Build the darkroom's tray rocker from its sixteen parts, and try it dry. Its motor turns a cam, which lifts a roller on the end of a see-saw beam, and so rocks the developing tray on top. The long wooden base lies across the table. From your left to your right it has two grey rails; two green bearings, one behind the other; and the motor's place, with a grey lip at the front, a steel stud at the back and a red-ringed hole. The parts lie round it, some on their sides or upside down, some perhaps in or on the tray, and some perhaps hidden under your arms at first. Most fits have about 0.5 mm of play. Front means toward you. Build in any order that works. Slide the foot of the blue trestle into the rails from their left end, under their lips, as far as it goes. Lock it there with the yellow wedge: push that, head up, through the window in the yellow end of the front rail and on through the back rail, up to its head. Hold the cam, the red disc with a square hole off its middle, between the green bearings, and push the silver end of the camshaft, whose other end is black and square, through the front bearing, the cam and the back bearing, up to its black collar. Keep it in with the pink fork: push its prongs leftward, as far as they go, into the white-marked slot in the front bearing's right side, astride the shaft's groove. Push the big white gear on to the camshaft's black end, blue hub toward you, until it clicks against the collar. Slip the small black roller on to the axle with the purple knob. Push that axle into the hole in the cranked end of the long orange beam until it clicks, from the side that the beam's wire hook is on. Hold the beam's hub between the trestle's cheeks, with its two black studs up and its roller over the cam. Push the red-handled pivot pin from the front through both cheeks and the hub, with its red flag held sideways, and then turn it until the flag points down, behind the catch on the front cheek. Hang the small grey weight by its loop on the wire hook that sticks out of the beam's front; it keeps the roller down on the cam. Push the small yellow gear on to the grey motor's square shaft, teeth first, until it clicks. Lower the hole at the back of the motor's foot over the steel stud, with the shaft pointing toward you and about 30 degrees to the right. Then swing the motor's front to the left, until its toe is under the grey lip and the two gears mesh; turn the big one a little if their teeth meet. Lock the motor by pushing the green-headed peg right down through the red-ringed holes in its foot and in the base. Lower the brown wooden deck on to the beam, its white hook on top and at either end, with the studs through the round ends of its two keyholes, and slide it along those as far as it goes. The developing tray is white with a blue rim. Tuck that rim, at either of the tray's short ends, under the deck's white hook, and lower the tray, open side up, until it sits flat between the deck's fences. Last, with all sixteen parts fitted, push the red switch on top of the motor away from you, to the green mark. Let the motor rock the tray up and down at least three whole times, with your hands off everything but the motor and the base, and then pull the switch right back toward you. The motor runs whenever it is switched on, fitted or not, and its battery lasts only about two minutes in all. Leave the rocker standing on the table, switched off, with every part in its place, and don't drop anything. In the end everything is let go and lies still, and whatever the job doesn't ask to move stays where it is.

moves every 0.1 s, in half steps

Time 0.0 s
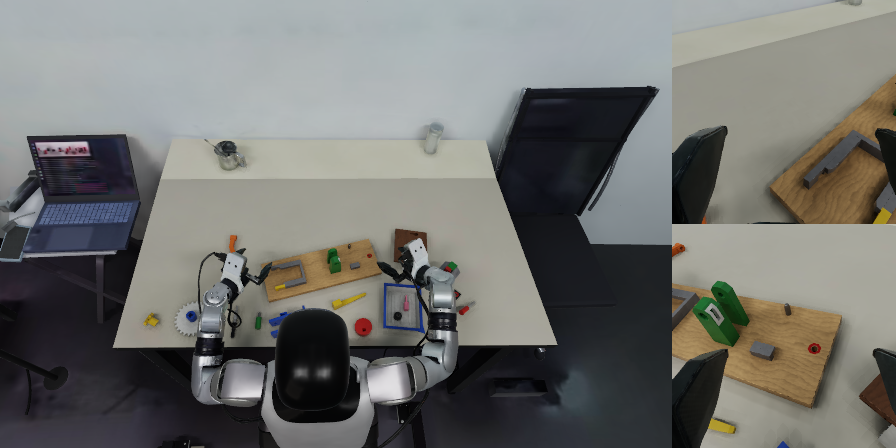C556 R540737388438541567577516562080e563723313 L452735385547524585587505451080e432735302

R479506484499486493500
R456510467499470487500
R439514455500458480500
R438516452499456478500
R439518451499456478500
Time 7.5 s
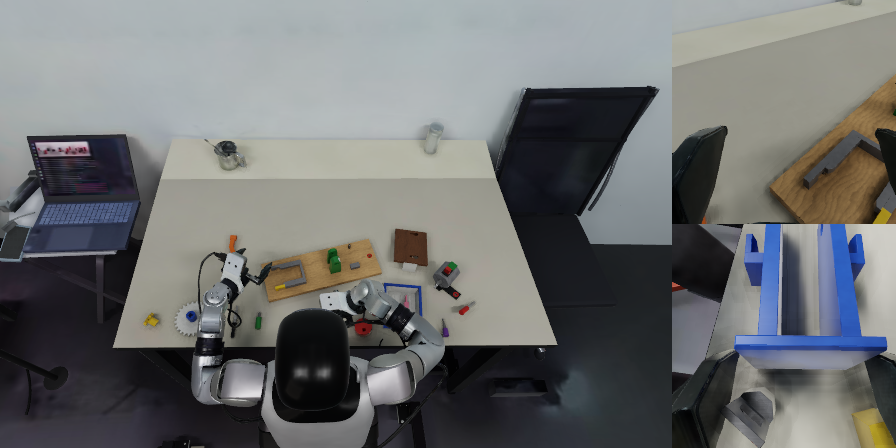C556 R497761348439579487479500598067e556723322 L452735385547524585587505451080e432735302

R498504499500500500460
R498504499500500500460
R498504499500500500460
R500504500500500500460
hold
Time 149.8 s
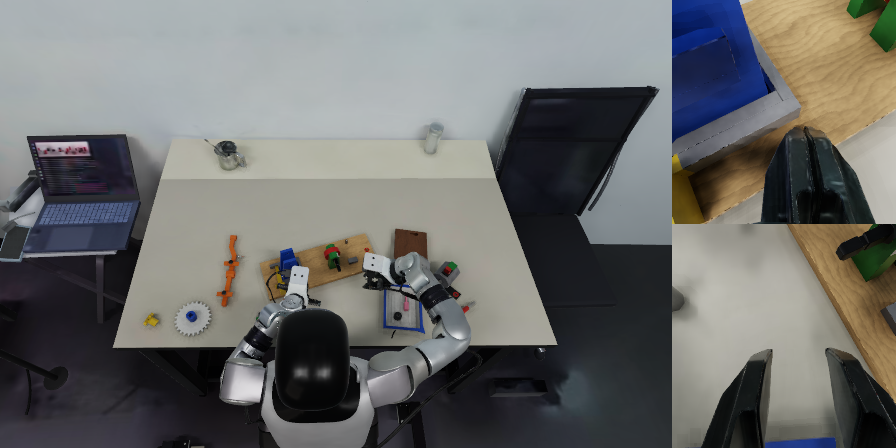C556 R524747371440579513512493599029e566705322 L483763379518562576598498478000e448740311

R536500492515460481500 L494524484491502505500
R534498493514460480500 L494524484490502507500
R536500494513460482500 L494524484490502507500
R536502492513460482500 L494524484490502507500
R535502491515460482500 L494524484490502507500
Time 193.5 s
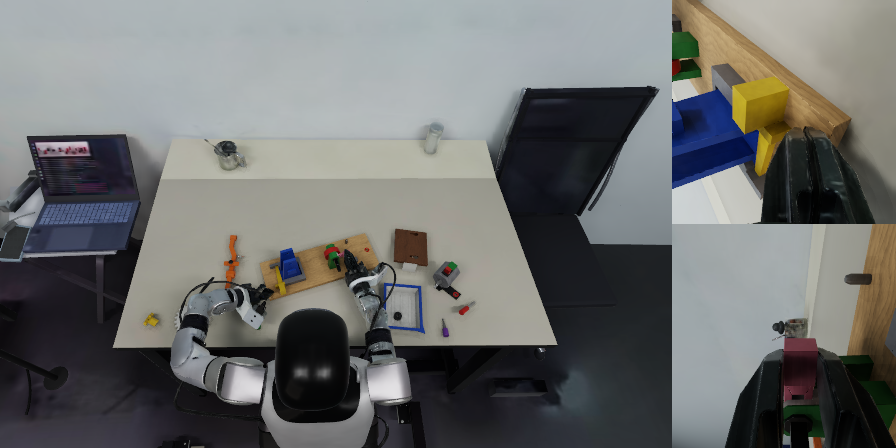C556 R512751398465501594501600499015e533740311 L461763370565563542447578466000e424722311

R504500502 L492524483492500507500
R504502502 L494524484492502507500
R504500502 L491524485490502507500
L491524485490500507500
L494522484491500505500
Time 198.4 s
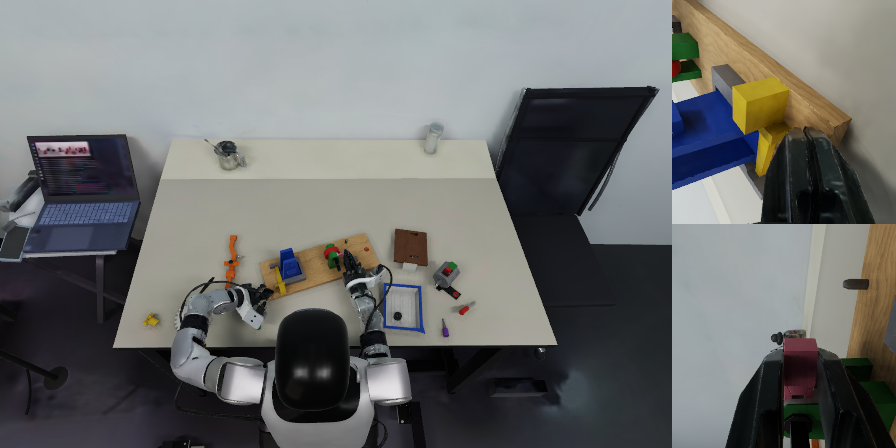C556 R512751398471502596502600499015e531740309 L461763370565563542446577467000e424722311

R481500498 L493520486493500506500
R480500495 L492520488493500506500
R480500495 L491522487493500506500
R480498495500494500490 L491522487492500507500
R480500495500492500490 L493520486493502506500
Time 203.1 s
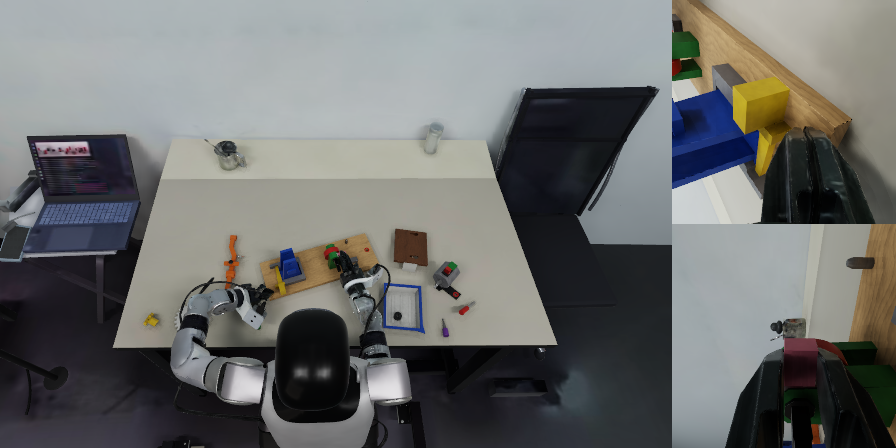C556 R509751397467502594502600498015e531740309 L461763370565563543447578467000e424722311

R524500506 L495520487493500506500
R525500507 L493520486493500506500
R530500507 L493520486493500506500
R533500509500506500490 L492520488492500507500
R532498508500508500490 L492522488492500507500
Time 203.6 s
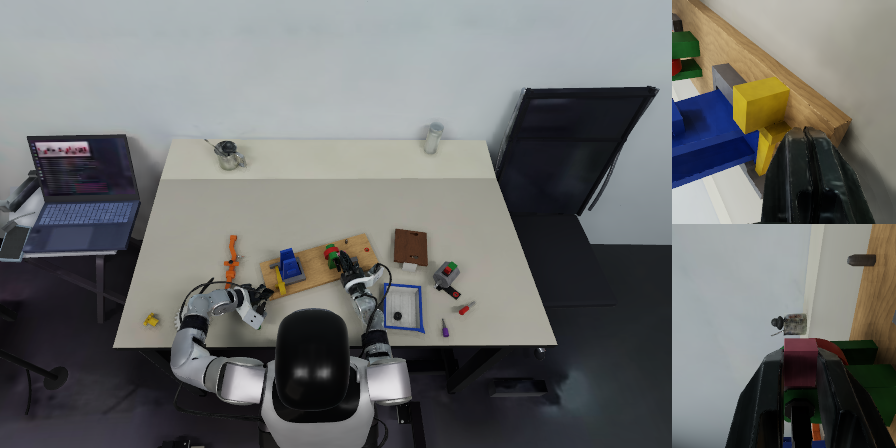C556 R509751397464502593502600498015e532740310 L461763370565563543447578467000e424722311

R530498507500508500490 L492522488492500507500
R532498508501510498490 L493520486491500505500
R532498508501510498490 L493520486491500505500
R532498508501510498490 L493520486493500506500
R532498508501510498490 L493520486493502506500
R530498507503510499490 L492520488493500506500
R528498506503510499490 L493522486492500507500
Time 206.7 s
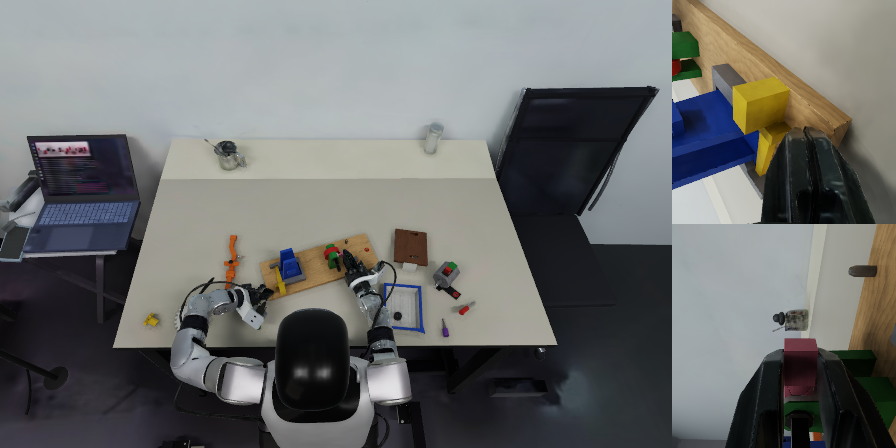C556 R511751398461501592502600500015e534739312 L461763370565563543446578467000e424722311

R517498506500508500490 L491522485491500505500
R515500505500506500490 L493520486493500506500
R514500504 L495520487493500506500
R510498502 L493520486493500506500
R505500502 L492522488491500505500
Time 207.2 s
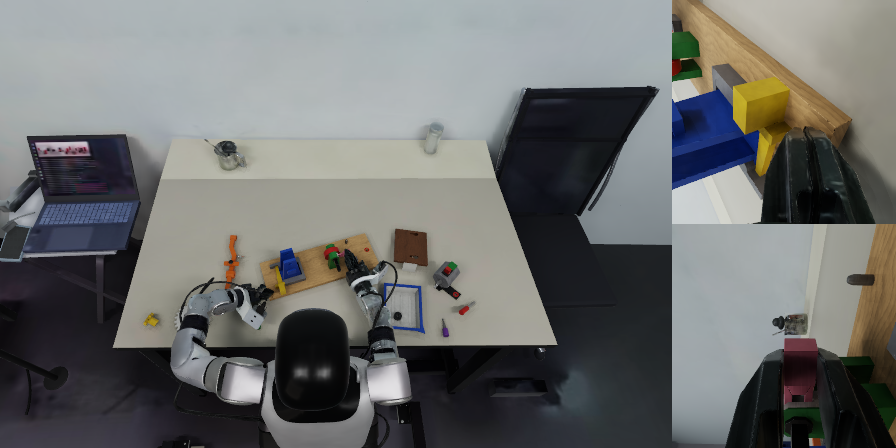C556 R512751399462501593502600499015e535739312 L461763370565563543447578467000e424722311

R502500501 L493520486491500505500
L493520486493500506500
L493520486493500506500
L492520488492500507500
L491520487492500507500
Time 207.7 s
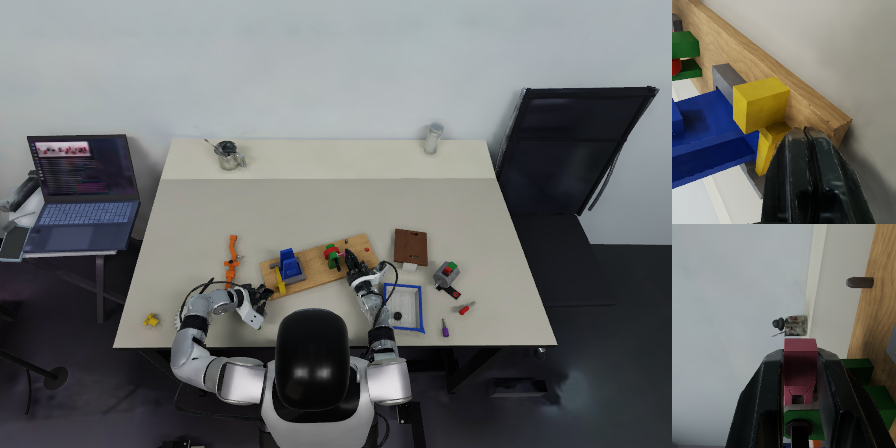C556 R512751399463501593502600499015e534739312 L461763370565563543447578467000e424722311

L491522487492500507500
R495500498 L492520488493500506500
R492500494 L492522488493500506500
R492500494 L493520486493500506500
R487500494 L493520486493500506500
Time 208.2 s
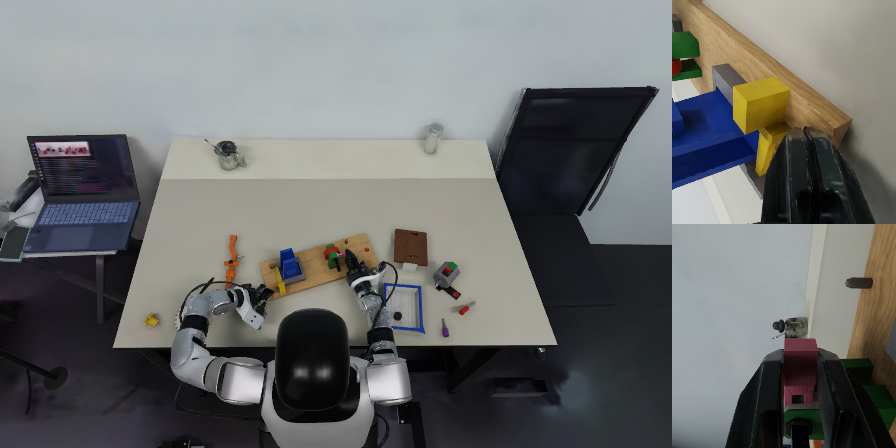C556 R512751399464501593501600499015e534739311 L461763370565563543447578467000e424722311

R487500494 L493520486493500506500
R487500494 L491520487492500507500
R485498493 L492520488492500507500
R482498492 L492522488490500507500
R479500493502498501490 L491522487491500505500
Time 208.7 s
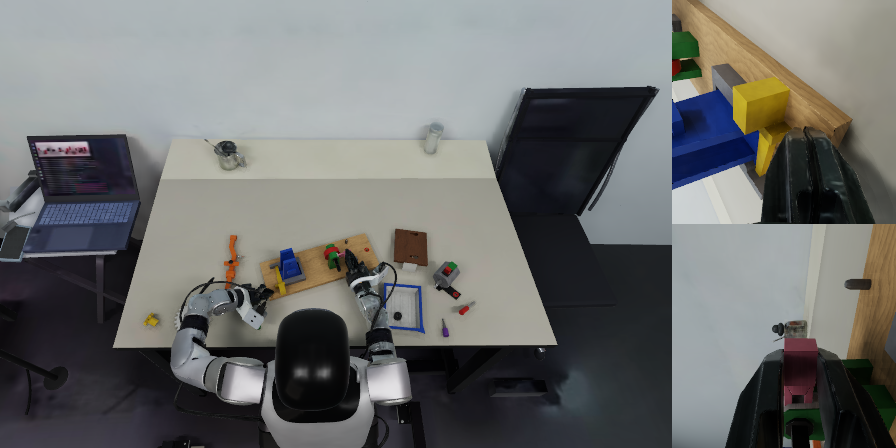C556 R512751399466502594501600499015e533740311 L461763370565563543446577467000e424722311

R477500492 L493520486491500505500
R474500490 L493520486493500506500
R482498492501500498490 L493520486493502506500
R484498493 L492520488493500506500
R481498494 L492520488493500506500
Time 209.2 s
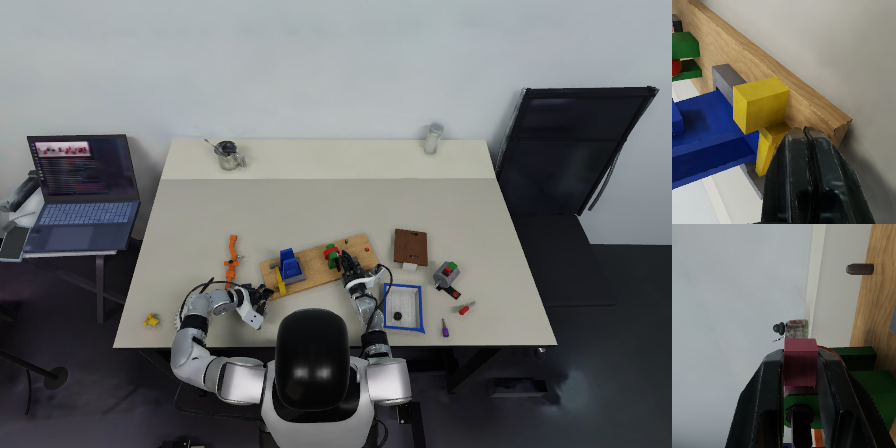C556 R510751398467501594501600499015e531740309 L461763370565563543447578467000e424722311

R483498494 L493520486493500506500
R485498495 L493520486493500506500
R489498495 L492520488493500506500
R489498495 L492520488492500507500
R489498495 L491520487492500507500
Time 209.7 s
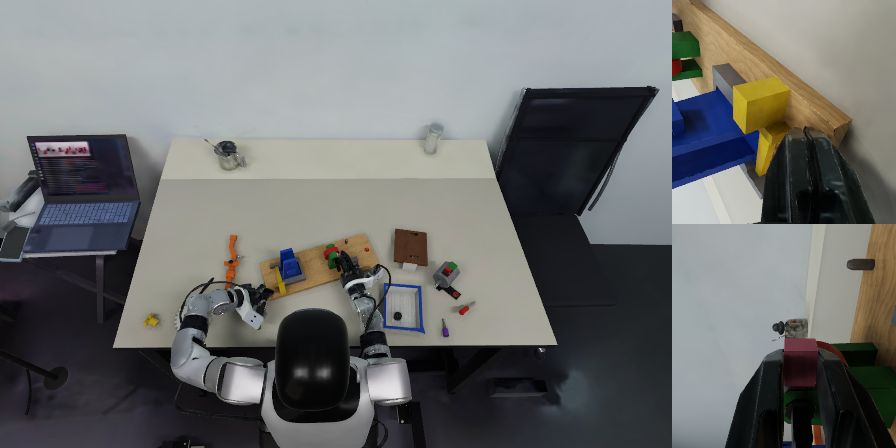C556 R509751397467502594501600499015e531740309 L461763370565563543447578467000e424722311

R489498495 L493520486492500507500
R489498495 L493522486492500507500
R491498496 L492520488493500506500
R490500498 L491522487491500505500
R492500499 L491522487491500505500
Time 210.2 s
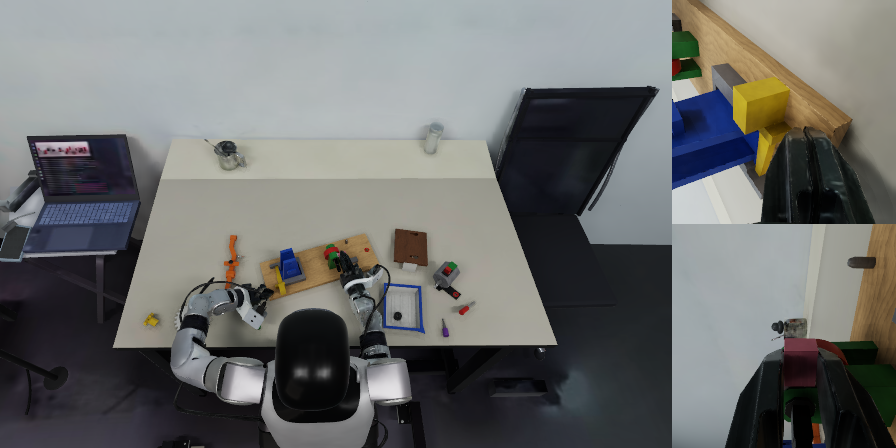C556 R509751397467502594502600499015e531740309 L461763370565563543446578467000e424722311

R495500498 L493520486493502506500
R494500499 L493520486493502506500
R494500499 L493520486493502506500
R496500498 L493520486492500507500
R496500498 L493520486492500507500
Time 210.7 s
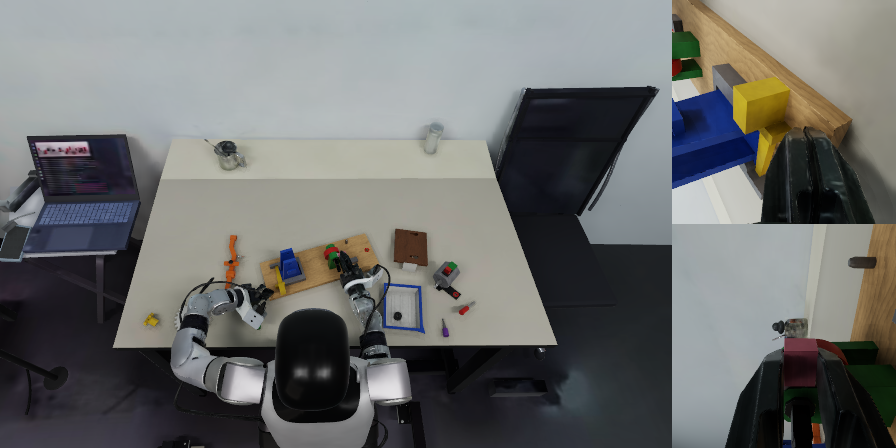C556 R509751397467501594502600499015e531740309 L461763370565563543447578467000e424722311

R496500500 L492520488493500506500
R496500500 L492520488493500506500
R496500498 L493520486493500506500
R496500498 L493520486493500506500
R496500500 L492520488493500506500
R496500500 L491520487492500507500
L491522485492500507500
R492500499 L493520486493500506500
R490500498500500500490 L492520488493500506500
R486500496 L491520487491500505500
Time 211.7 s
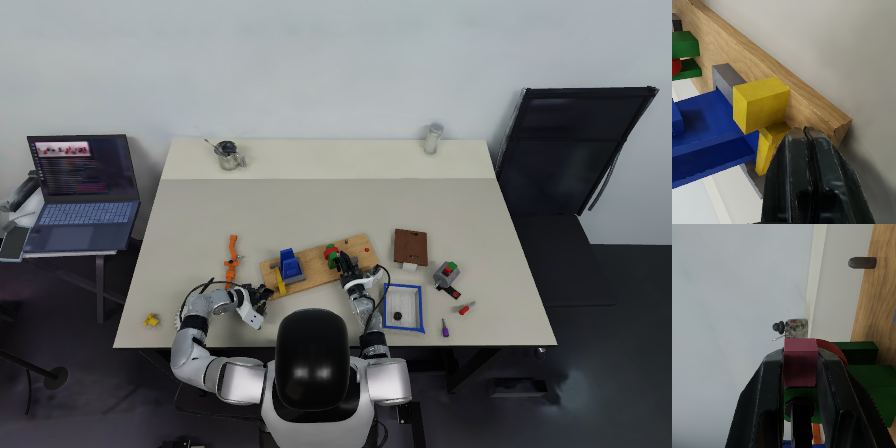C556 R509751397468501595502600500015e531740309 L461763370565563543447578467000e424722311

R483500494 L491522487491500505500
R485500495 L493520486493502506500
R485500495 L495520487493502506500
R484500497 L495520487492502507500
R484500497 L493520486492500507500
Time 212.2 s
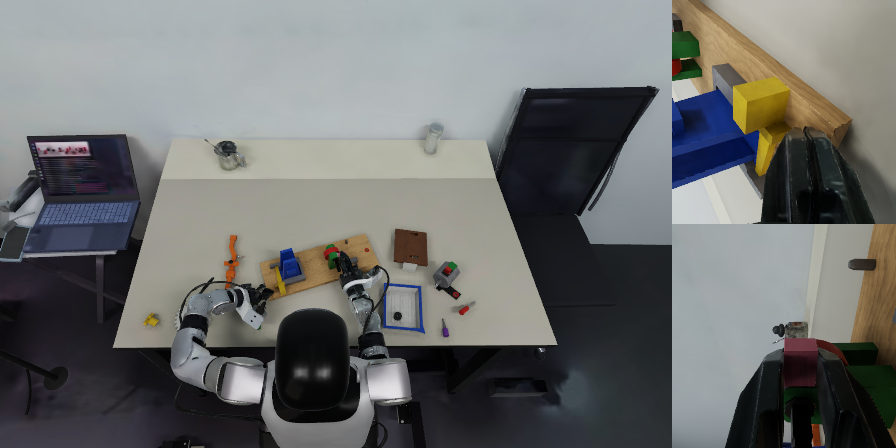C556 R509751397469501595502600500015e530740309 L461763370565563542447578467000e424722311

R484500497 L495520487493500506500
R484500497 L492520488493500506500
R484500497 L492520488493500506500
R484500497 L493520486493500506500
R484500497 L495520487493502506500
R484500497 L493520486493500506500
R484500497 L493522486492500507500
R484500497 L495520487493500506500
R484500497 L492520488492500507500
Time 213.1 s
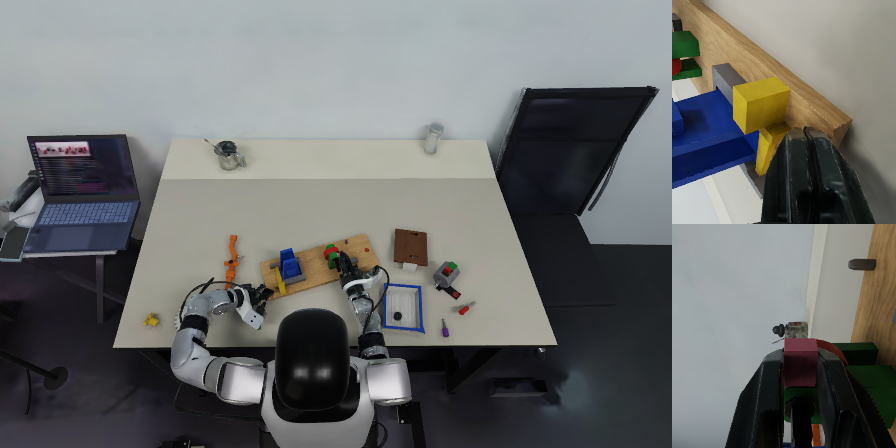C556 R509751397469501595502600500015e530741308 L461763370565563543447578467000e424722311

R484500497 L493520486491500505500
R490500493499498502490 L493520486491500505500
R494500489 L492522488493500506500
R493500490e502502490 L493520486493502506500e501502498
R493500490500500500490 L493520486493502506500
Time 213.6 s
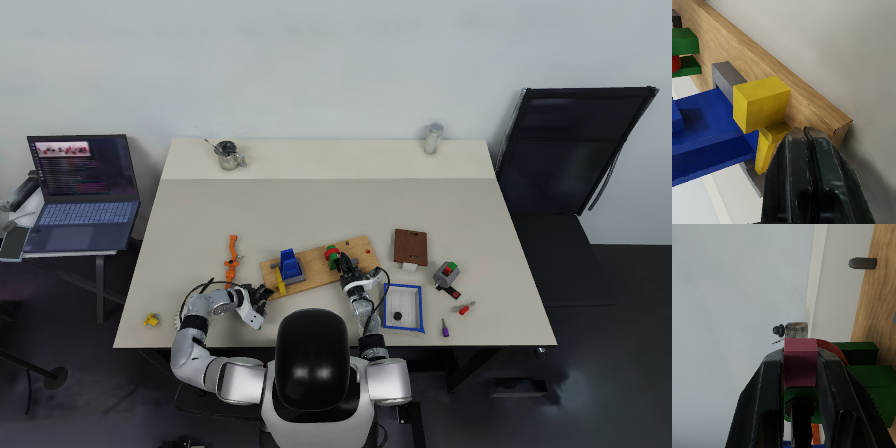C556 R509751396469501595502600500015e530741307 L461763370565563543447578467000e424722311

R490500493e502502495 L495520487493502506500e501502498
R493500490499502502490 L495520487493500506500
R494500493e505502494 L495520487493500506500e501502498
R493500490 L495520487493500506500
R495500491497502501490 L493522486490500507500
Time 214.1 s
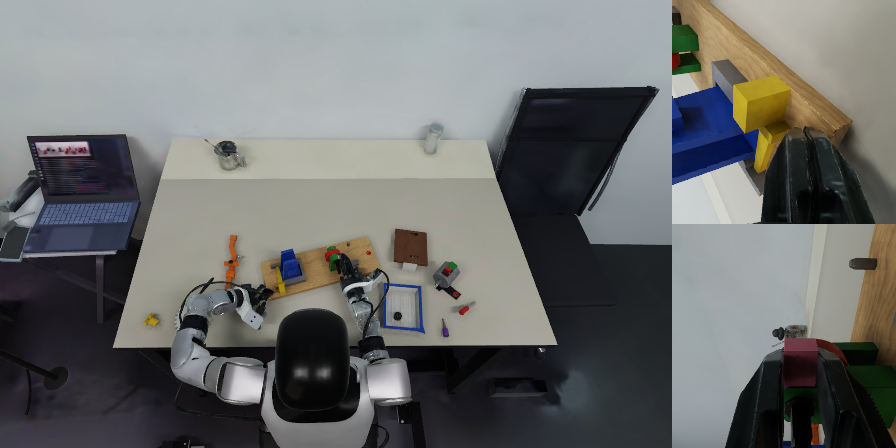C556 R510751395471501596503600500015e531741306 L461763370565563543447578467000e424722311

R495500491e500502491 L493522486490500507500e501502498
R495500491 L492522488490500507500
R496500489499502502490 L494520489493500506500
R495500491 L495520487493500506500
R494500495 L495520487493500506500
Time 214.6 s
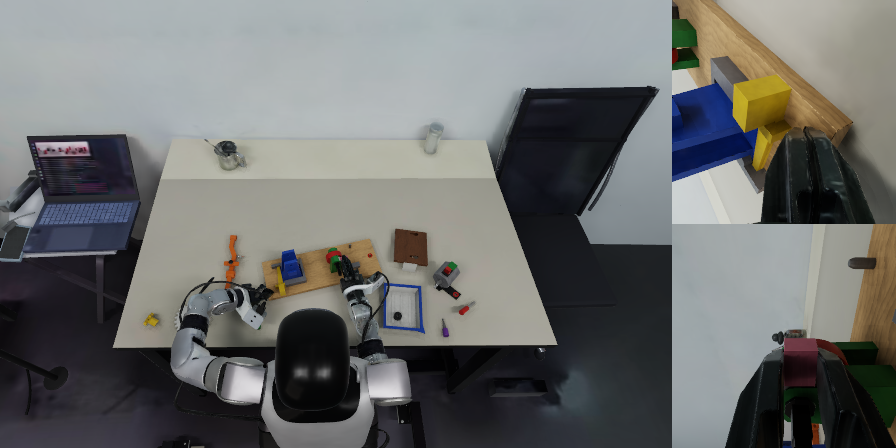C556 R510751393474501597502600499015e531742304 L461763370565563542446577467000e424722311

R493500497 L495520487493500506500
R493500497 L492520488493500506500
R493500497 L493520486493500506500
R493500497 L493522486493500506500
R493500497 L492520488493500506500
R493500497 L492522488493500506500
R492500499 L492522488493500506500
R492500499 L494520489493500506500
R493500497 L495520487493500506500
R493500497 L495520487493500506500
R492500499 L494520489493500506500
R492500499 L492522488491500505500
R496500498 L493522486491500505500
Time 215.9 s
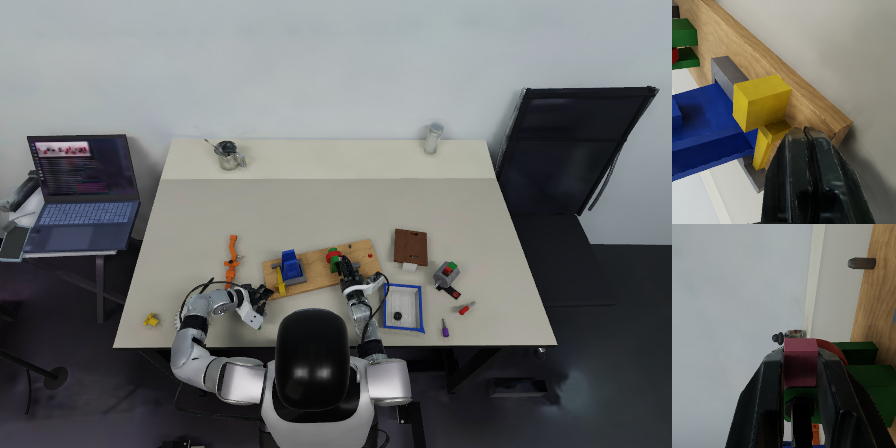C556 R510751393474501597502600499015e531742304 L461763370565563542446578467000e424722311

R500500500500500500490 L495520487493500506500
R500500500500500500516 L495520487493500506500
R500500500500500500516 L495520487493500506500
R500500500500500500512 L492520488493500506500
R502508501 L492522488491500505500
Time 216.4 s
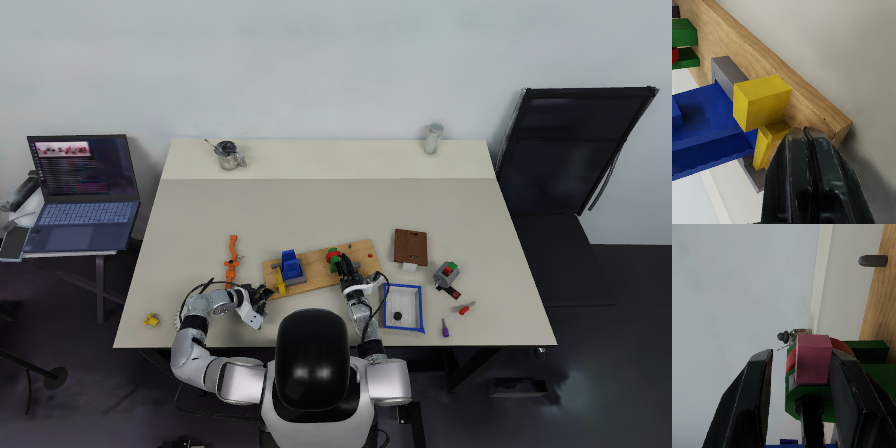C556 R510749393474499597501600502028e531742304 L461763370565563543447578467000e424722311

R502508501 L492522488491500505500
R502510501 L495520487493500506500
R502508501 L495520487493500506500
R507510485 L495520487493500506500
R511510472 L493520486492500507500
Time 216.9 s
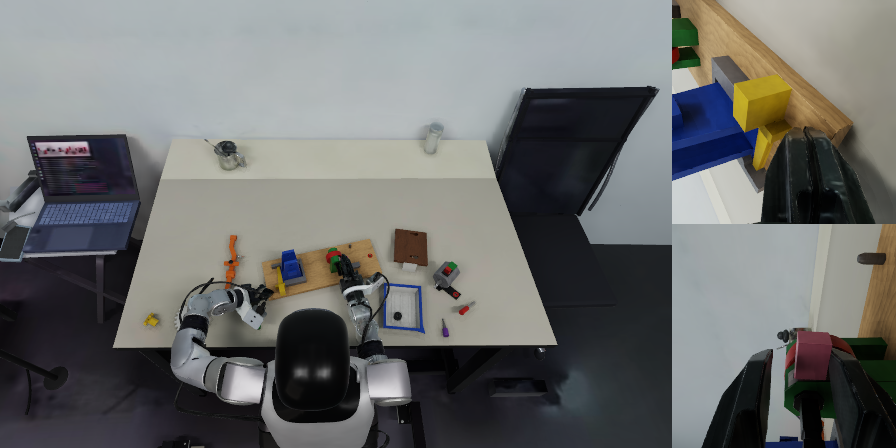C556 R510750392473499596501600501029e531742303 L461763370565563543447578467000e424722311

R514506469 L492520488492500507500
R515504482 L492522488492500507500
R519504487497506497500 L492522488491500505500
R529508489497510497500 L494520489493500506500
R534510487495510496500 L495520487493500506500
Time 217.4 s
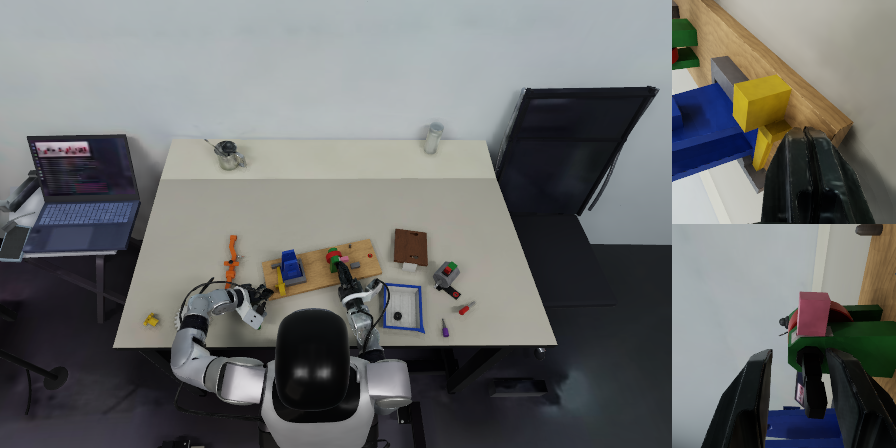C556 R508749386469499595500600501029e531743298 L461763370565563542446578467000e424722311

R532510488495510496500 L495520487493500506500
R532510488495510496500 L493520486493500506500
R534512489495510496500 L492522488493500506500
R531510494497510497500 L492520488493500506500
R529512498495510496500 L492522488493500506500
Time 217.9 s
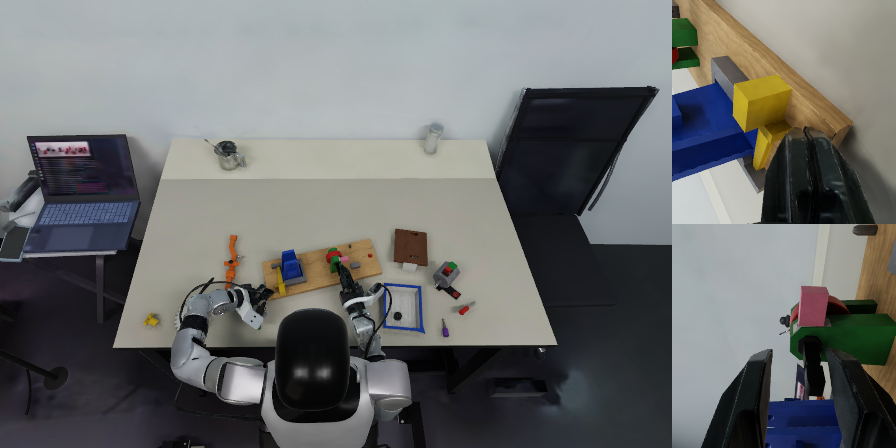C556 R509749384469499595500600501029e532743295 L461763370565563543446578467000e424722311

R528512502495510496500 L494520489493500506500
R528512502495510496500 L494520489493500506500
R529514504495510496500 L495520487493500506500
R529514504495510496500 L495520487493502506500
R525512503496508498500 L495520487493500506500
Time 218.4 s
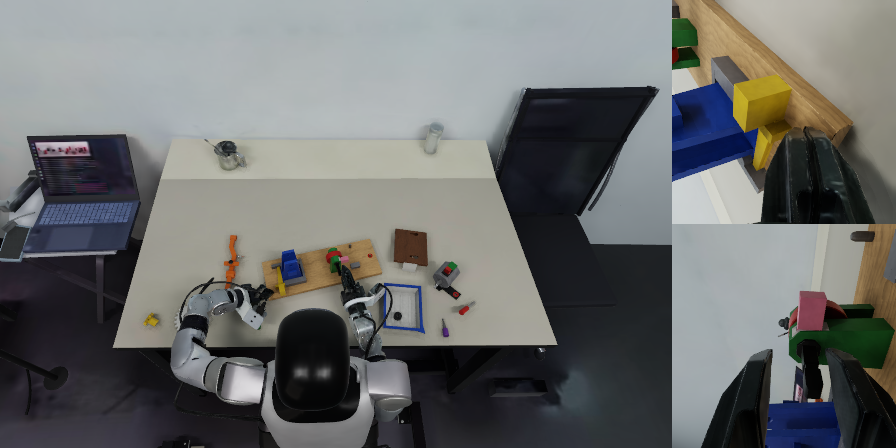C556 R510749383471499596501600501029e532743294 L461763370565563543446578467000e424722311

R515510500496506498500 L493522486491500505500
R511506500 L494520489493500506500
R505502502 L492520488491500505500
L495520487493500506500
L495520487493500506500
